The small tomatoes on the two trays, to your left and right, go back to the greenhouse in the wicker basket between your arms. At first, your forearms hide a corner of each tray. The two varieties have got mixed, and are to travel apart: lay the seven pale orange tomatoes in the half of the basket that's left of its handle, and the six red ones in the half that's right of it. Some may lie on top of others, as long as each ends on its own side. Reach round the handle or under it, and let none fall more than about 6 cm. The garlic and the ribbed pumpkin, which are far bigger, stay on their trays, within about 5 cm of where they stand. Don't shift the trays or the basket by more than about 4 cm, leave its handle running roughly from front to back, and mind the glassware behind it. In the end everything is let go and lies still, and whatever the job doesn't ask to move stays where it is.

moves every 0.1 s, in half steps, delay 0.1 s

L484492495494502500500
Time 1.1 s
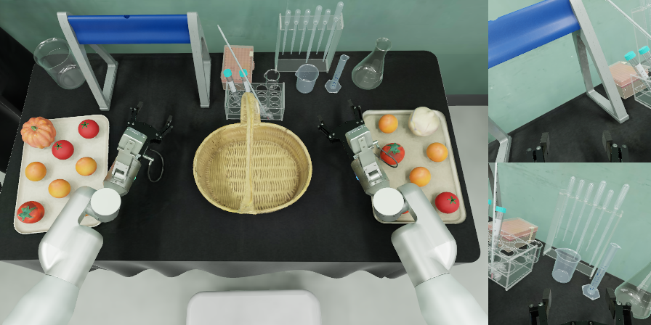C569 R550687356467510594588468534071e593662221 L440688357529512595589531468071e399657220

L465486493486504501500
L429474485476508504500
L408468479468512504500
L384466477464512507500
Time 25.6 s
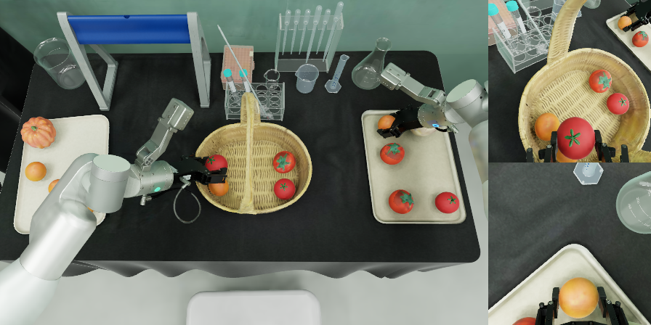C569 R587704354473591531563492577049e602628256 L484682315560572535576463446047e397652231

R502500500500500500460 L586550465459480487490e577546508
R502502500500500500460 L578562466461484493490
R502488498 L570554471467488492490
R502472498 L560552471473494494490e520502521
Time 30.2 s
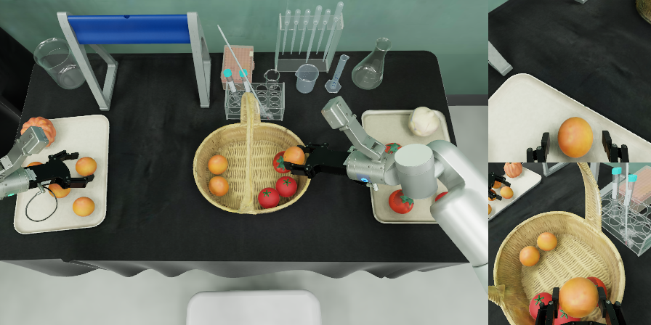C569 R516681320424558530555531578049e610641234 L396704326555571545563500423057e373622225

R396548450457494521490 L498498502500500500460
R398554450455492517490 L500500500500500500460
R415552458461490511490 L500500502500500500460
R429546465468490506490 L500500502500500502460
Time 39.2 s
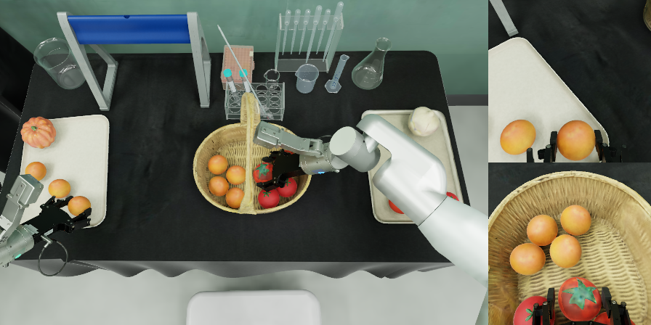C569 R505699320436576510521505598061e600637253 L400694299537571561586500449049e370587208

R522464502502504502500 L553420512504514498490
R551440508506512506500 L580432522506518496490
R573426509509518507500 L594442529506520496490
R601428510509524507500 L611458534506520496490
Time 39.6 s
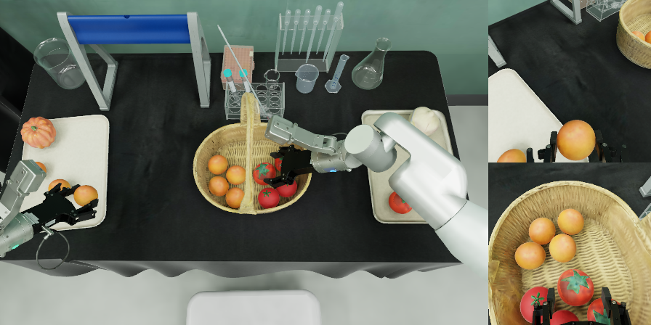C569 R514688320434573517528503596061e607633247 L414681302545569557579499439049e370584207

R615434509507528510500 L615468537506520496490
R629450506507528508509 L619478537506520494490
R635464502504524504509 L619482537508520493490
R637484482502520500506 L619486537508520493490
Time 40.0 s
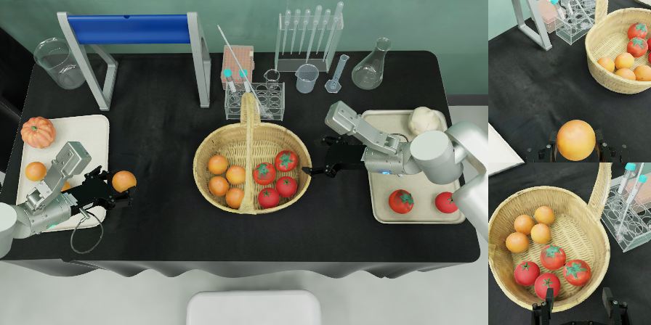C569 R538676322434568532545502589068e619623231 L437678309553567552570500429049e369598212

R636498466500516498500 L619488537506520494490
R633516450498516496500 L607490534506518494490
R628526444498516496500 L595490531506514494490
R624542437496516494500 L568494521504510494490
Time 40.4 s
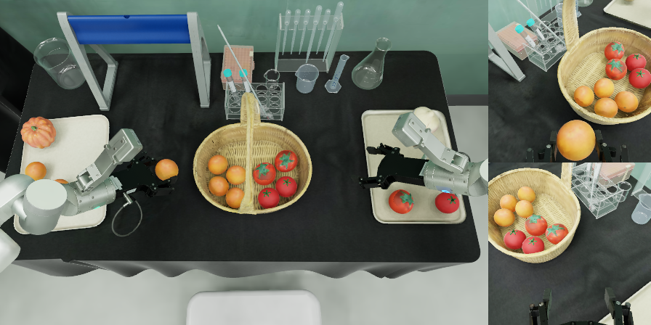C569 R564677313438567540555501584069e625610215 L458677316561564547561500421049e371617220

R621554435496516494500 L551496514502508496490
R610562440496514494500 L525500508
R598566446496514496500 L510496503
R569554461498510498500
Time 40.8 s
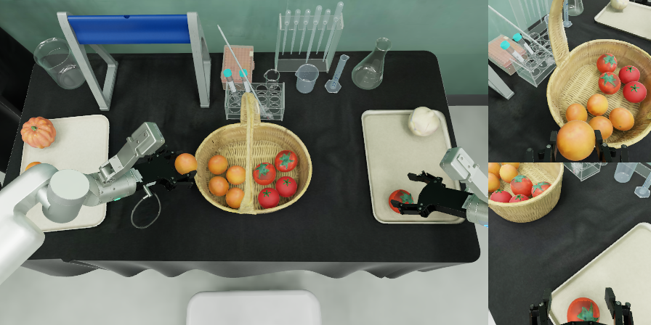C569 R585688302443569545562500578069e625599207 L464677317563562546558500419049e374624224

R550544474498506496500
R523522488
R508508495
R502502500
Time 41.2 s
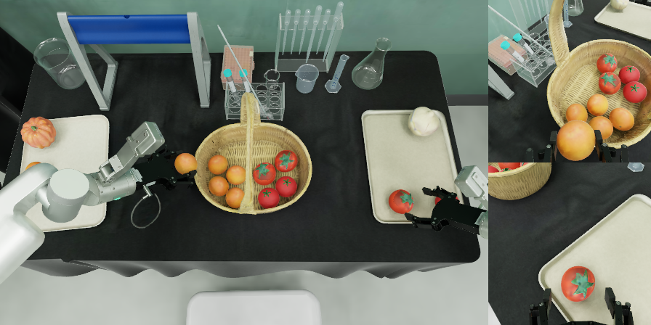C569 R591693299445570546564500577069e625599207 L464677317564562545558500419049e374624225

hold
R492524507 L516500505502492500490
R481546515 L531502508502484498490
R475556516 L559510508502474496490
R477554518 L571516517504464498490
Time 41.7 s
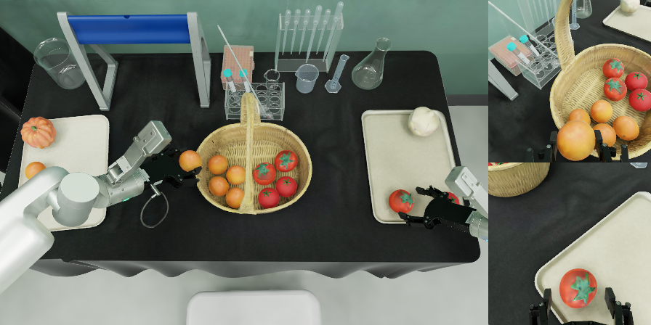C569 R589700301446570546564500577069e626603209 L468678321556562556569502428049e379631227

R487532509498500502460 L588526517504460496490
R494510502498500502460 L588538521502458496490
R502502500500502500460 L582554522500460496490
R502502502500502500460 L570564529502462496490
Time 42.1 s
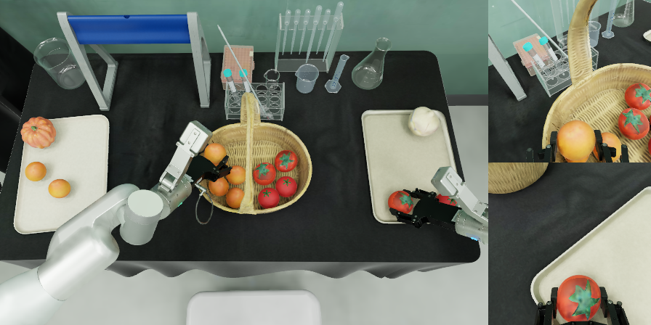C569 R587704302445570546564501577052e625608212 L482684328535559573588505454049e394650231

R502502500500500500460 L552566526500470496490
R502502498500500500460 L536562521498478498490
R504488498 L520548521498482500490
R504474496 L515542515498488500490e548522498
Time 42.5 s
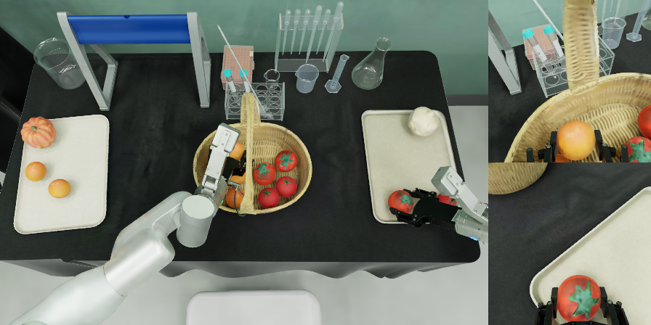C569 R587704302445570545565501576052e626606211 L490696333522558579596504471049e410661233

R500448498 L507522508500494500514
R494430502 L502510500498498500510
R483420509504498502490 L500500500500500500508
R469420512504496504490
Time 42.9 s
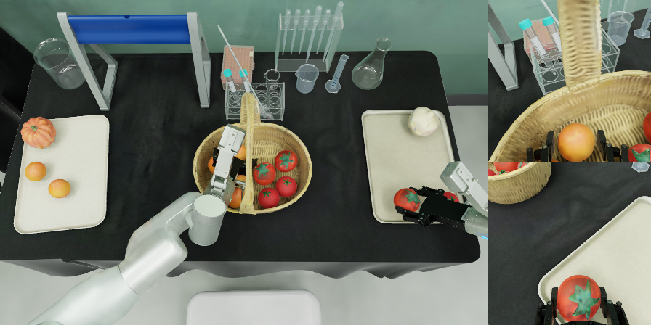C569 R586692302445570545565501576052e626601208 L491699334520558579596504473057e414663233

R449428518504496504490 L493480488500504498500
R434438525506496504490 L488460477500508498500
R414450533506496504490 L465432463500518498500
R404462535506496506490 L446414448498528498500
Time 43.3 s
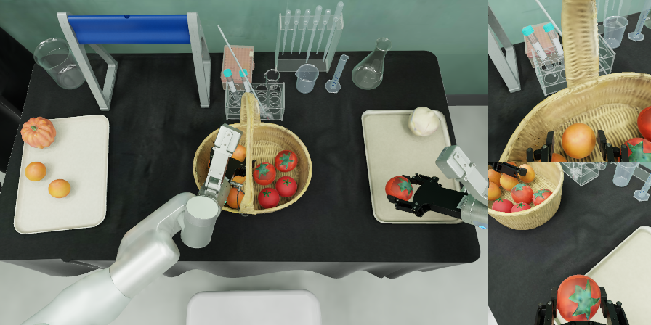C569 R574681306443569546563501577052e625600208 L489691329527559576594502465058e405657231

R394472536507494508490 L406416453500536502500
R395482538506496506490 L386430456498542502500
R393486538506496506490 L357456471498530506513
R394490536507494508490 L346470479499518508513
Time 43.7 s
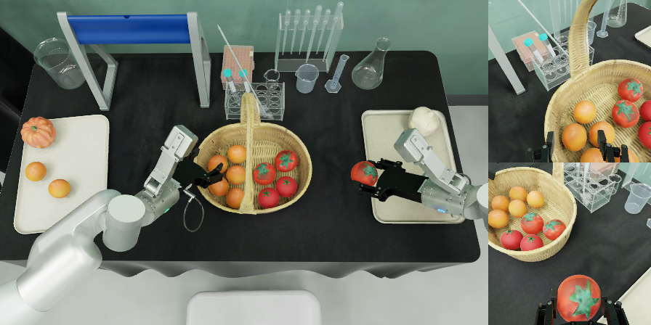C569 R553678313440565546562501579052e625610215 L468676320548559565581500441062e381634223

R408492531505496508490 L344494476495506508508
R420494526504498506490 L340502478495494508500
R441494520504498504490 L342514474493492509500
R457494513 L344520474491492509500
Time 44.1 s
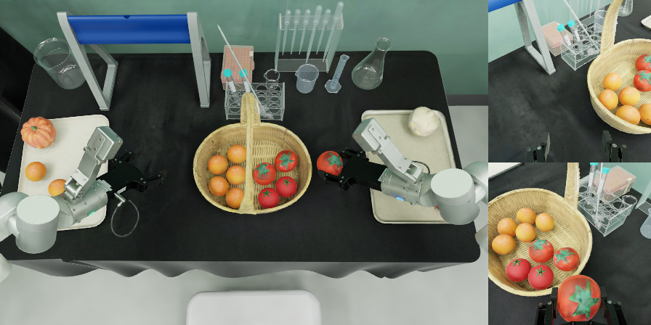C569 R538678318437562547560501580052e622620222 L438674316547562563580500440070e369603213

R479496510 L341528472491490509500
R492496505 L344532474493490509500
L346542474490492507500
L348546475490492505500
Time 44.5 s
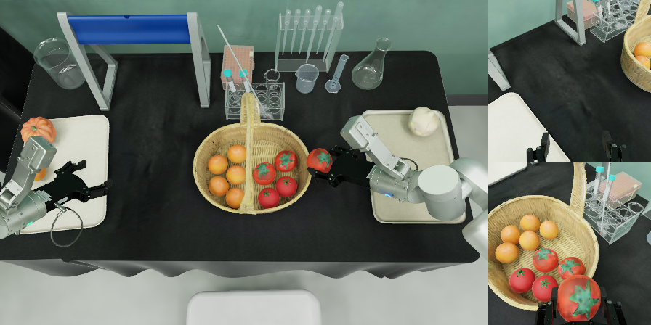C569 R535678319437562547560501580052e621622225 L407680311541567562583500444070e370585211

L358552479492490505500
L370558480494490504500
L408552483494494502500
L437542487
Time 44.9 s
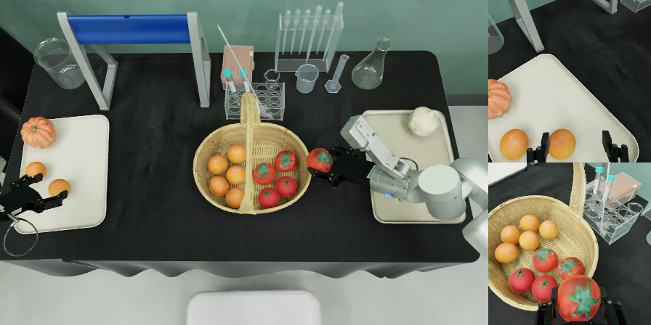C569 R535677319437562547560501580052e621622225 L382690307536570561586500449070e369587211

L471522494
L492510497
L502502498
hold
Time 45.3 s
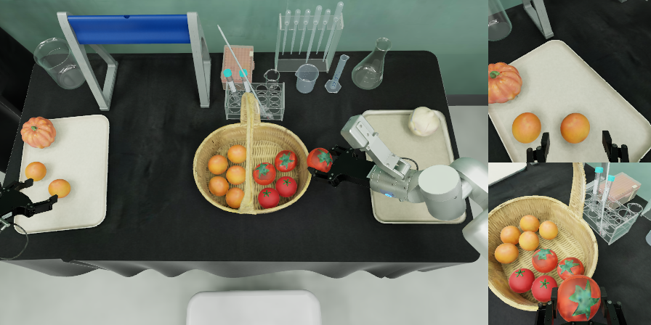C569 R535677319437562547560501580052e621624226 L378692307536571561586500449070e369592212

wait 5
R481496509502508500490 L507524510
R463494519504516498490 L513548519
R424506524506526498490 L516556525
R402518535508536497490 L512552529
R386546527506534500490 L506526522502498500460
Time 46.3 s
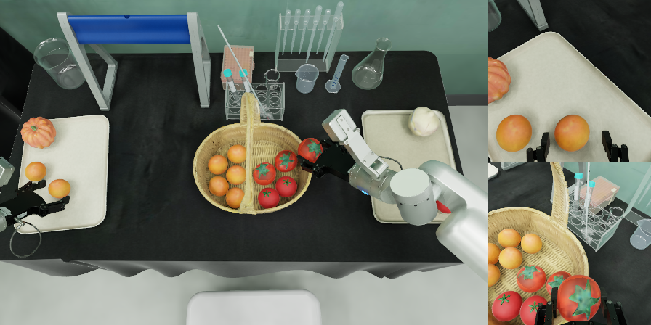C569 R526679328452561564577493564052e614634231 L381703310536571560586500448070e368601212

R392570528506534500490 L501504512502498500460
R413582519502526498490 L494496506502498502460
R433578511502518498490 L496496504502498500460
R459564509502512498490 L498496502500500500460
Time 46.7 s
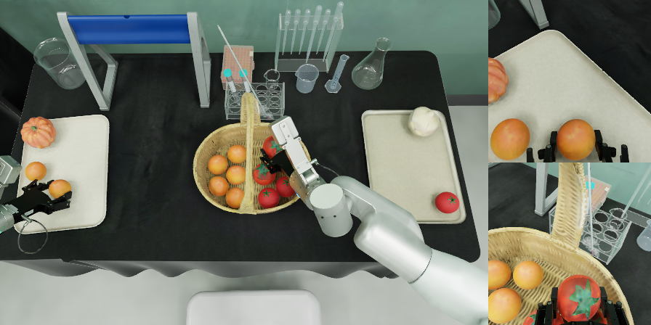C569 R510692334469558576588488545052e597652240 L382704311536570561586500449049e369604212

R468554502498508500490 L498500500500500500460
R484530503498504500514 L498482500
R492512497498500500510 L498466498
R498502498500500500507 L508444493
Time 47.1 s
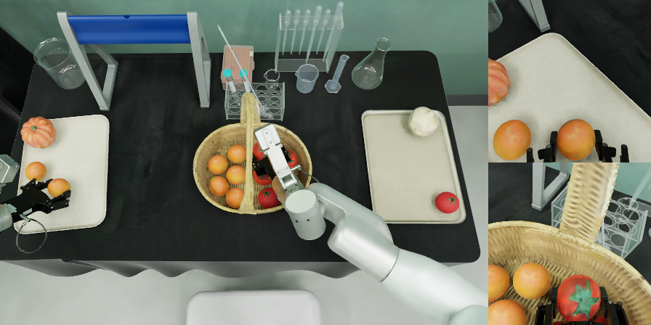C569 R506699335472558576590488542061e590656241 L381700311536570561586500449048e369600212

R496500498 L519428493
R505482488500496500500 L544424495500508500490
R516464477498492500500 L564428497502514500490
R545434464498486502500 L589438505504516498490
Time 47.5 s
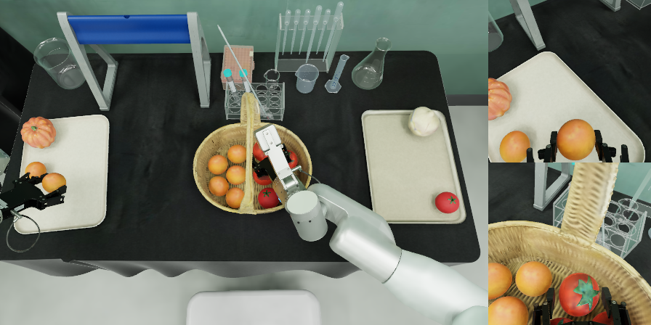C569 R507696332470559575589488544061e596652239 L390686310539570560584500446048e369589211

R569414455498478502500 L603448512504516498490
R603418458496472502500 L615462513504518496490
R624428465496470502500 L617468515506518496490
R651450477496478500509 L620478517506516496490
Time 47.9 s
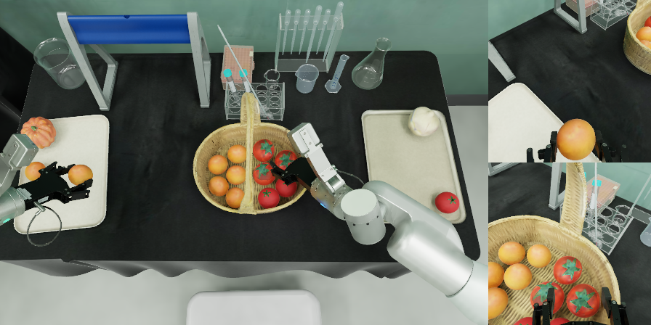C569 R524680323452560564578495563061e613635229 L411679312547568556577500436048e369589211

R655470480496482498509 L622484517506516496490
R661490478494492494506 L624486517506516494490
R662500474493498492500 L624488519506516494490
R656508464493496492500 L624490519506518494490
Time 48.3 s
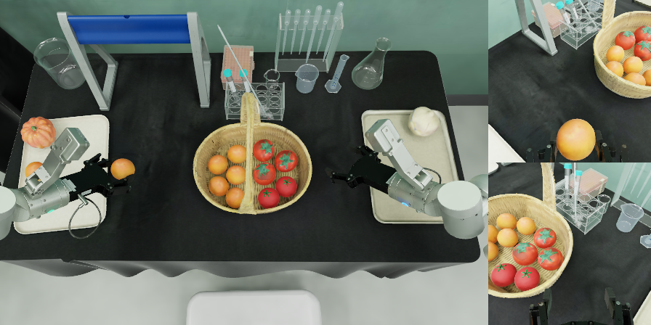C569 R554675317446562557571497571070e625611215 L435678315554566552569500428048e369604214

R653516460493496492500 L626490519505518492490
R653526456491498493500 L613490516505514492490
R651532455492498495500 L601494510504512494490
R647540453492496495500 L573496509502510496490
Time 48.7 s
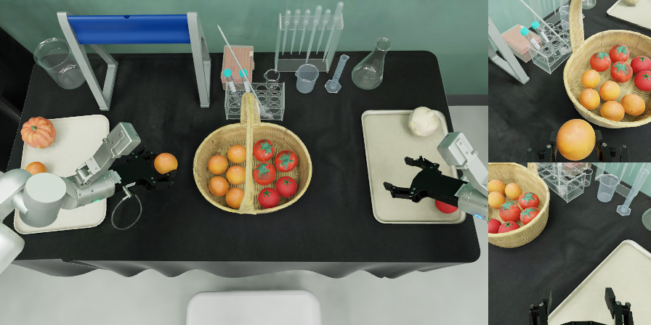C569 R584678309445565552567498574070e625598207 L457678318561563548561500421048e373623219

R645548453492496495500 L555494506502508496490
R633554456492498497500 L524498504
R621560461492498497500 L510498501
R586552471494498496500
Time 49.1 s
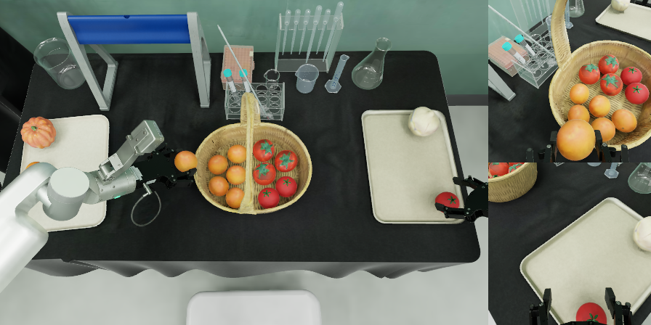C569 R611688300445569546564500577070e625598207 L464677319564562546558500419048e376629223

R559540482
R525522490
R508512495
R498504498
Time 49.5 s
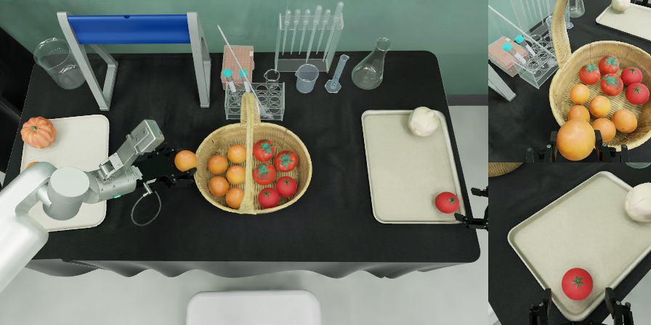C569 R619693298446570546565500576070e626603209 L464677319564562546558500419048e376629223

hold
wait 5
R490522505 L506500500498508506490
R481544511 L512500499497516510490
R475554516 L526494502495528516490
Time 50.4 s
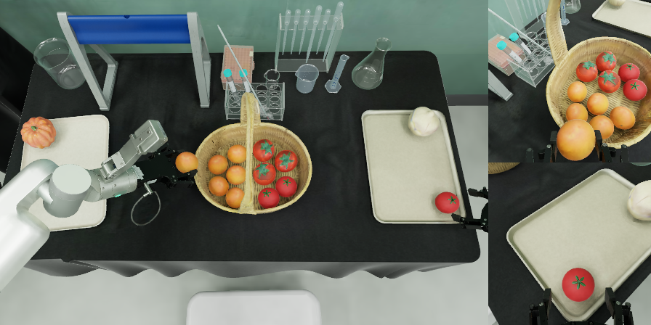C569 R617697299446571545564500577070e626605211 L465677318564565541553501415048e378630228

R477554518 L534494503492536525490
R487532511500500502460 L541500509492536529490
R496508504500500502460 L539512511494532533490
R504498502500502500460 L533534508494522529490
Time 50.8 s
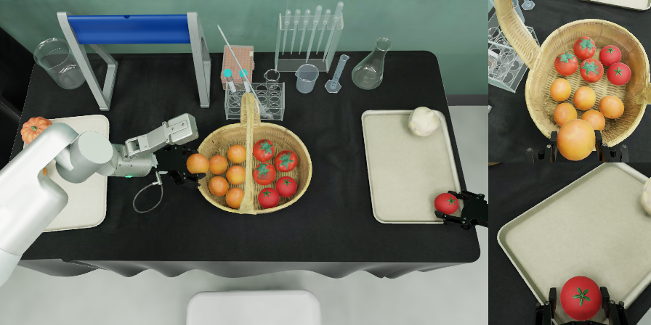C569 R614705301445570545564501577050e625611213 L472680318555581520529503404048e383631242

R502498504500502500460 L525548506496512524490
R502498502500500498460 L512550501497506518490
R500498502502500498460 L510540499499502512490
R500482502 L502524500500500506514
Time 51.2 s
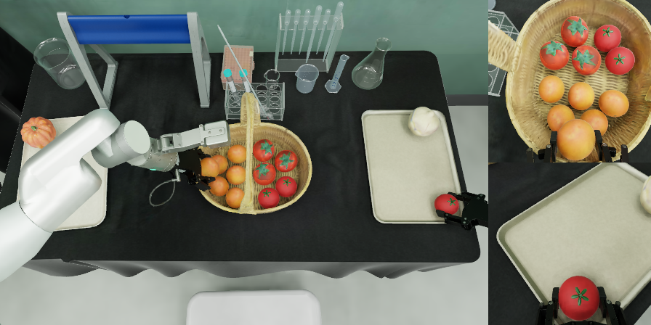C569 R614704301445570546564500577049e625610212 L475690318544588515524505403048e389631251

R502468498 L502506500500500500510
R496444496 L498500502500500500508
R486424499 L498502500
R464420507502498502490 L496482502502496494500
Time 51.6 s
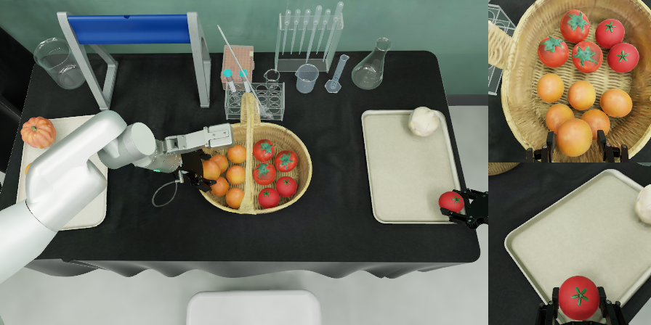C569 R612694300445570545564501577049e626604210 L475690319544589515523505403057e389631251

R445424512 L494464502503492488500
R417438518504496502490 L470448504506480477500
R401446523504496504490 L448442502510472469500
R388462525504496504490 L422458500510472475500
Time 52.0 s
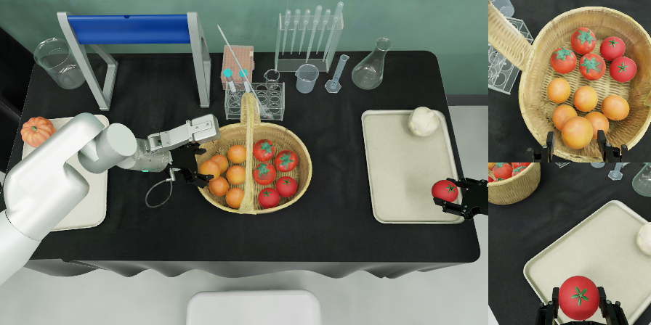C569 R597682304443568546563501577049e625597207 L470680320555579526536505407057e383630242

R388470528504496504490 L413472496507474481500
R382480527504494506490 L389486496503478490513
R382484529504494504490 L367494496500484498513
R380490527504496504490 L355502497498484502508
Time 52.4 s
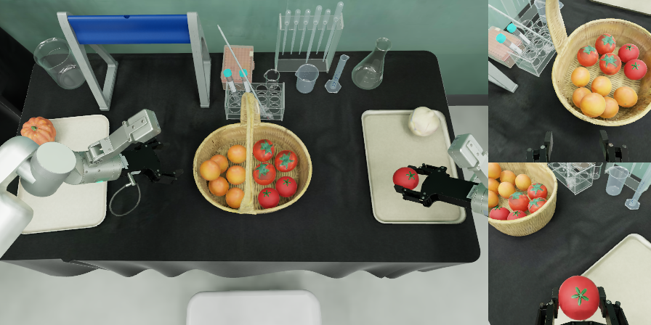C569 R575678309441567546562501578049e625602209 L449675319558572537550503413068e374621225

R378490529506496506490 L355504497498484502500
R378496527504494506490 L355512497498484500500
R380496527504494506490 L355516497498482500500
R392494524504496506490 L355522497498482500500
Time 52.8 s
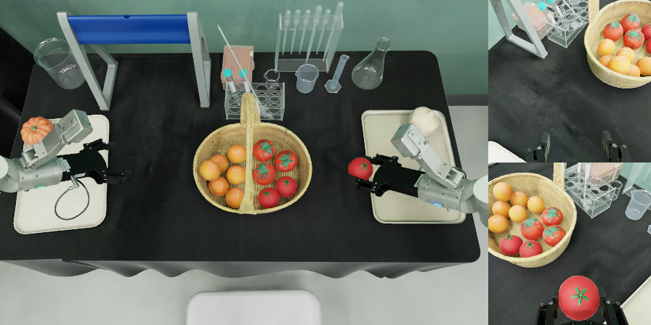C569 R551678315438564546560501580049e624613216 L421675319555572543559503420070e369608216

R403496521504496504490 L357526495498484500500
R429496517 L357532495498484500500
R447496510 L359532497498482500500
R474498506 L361538496498482498500
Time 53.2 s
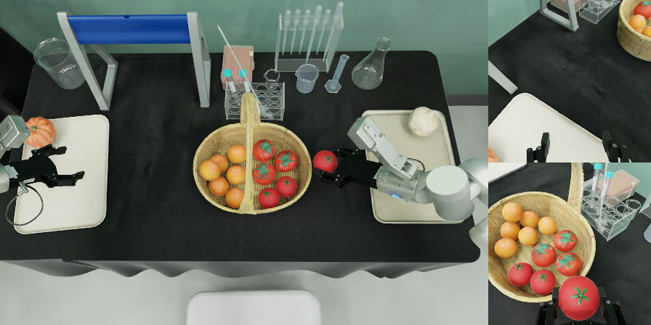C569 R536678319437562546559501581049e622623223 L393680319550571549568502427070e369604214

R490498501e496514500 L365542496498484498500
L377550497498484498500
L388546502500484498500
L420534504500490498500
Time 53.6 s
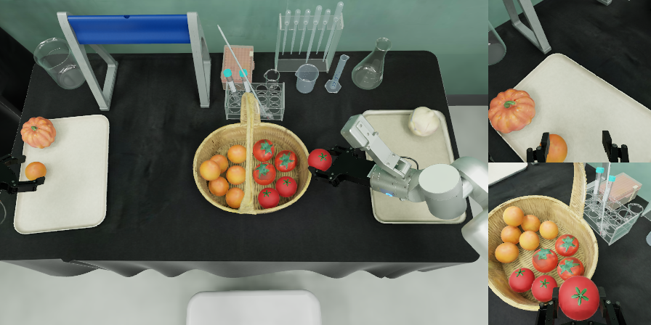C569 R535677319436562546559501581049e621625224 L367690318546572552575500434070e370611217

L444524504
L474508506
L490500507
hold
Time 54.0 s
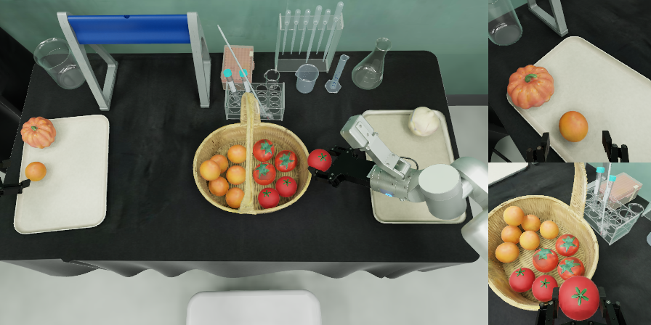C569 R535677319436562546559500581049e621625224 L360693318545571553576500435070e372618221

hold
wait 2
R484504501499494492490 L509522509
R470508504497488482490 L515544519
R450514508496478468490 L522554524
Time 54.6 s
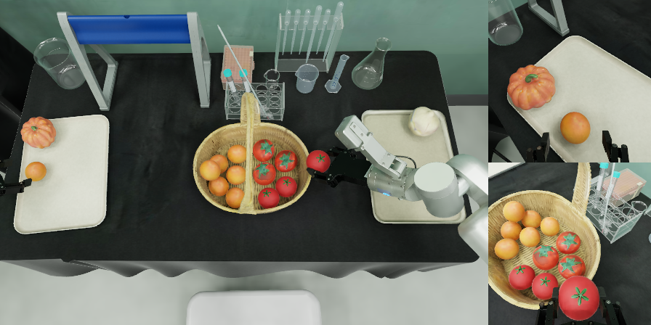C569 R533679319439567542555498583049e618627229 L362697320546571553576500435070e373620223

R443524510495472456490 L520552525
R446528506497472460490 L511530515502498500460
R462536503497474466490 L504510506502500500460
R486542499498480474490 L498500498500500500460
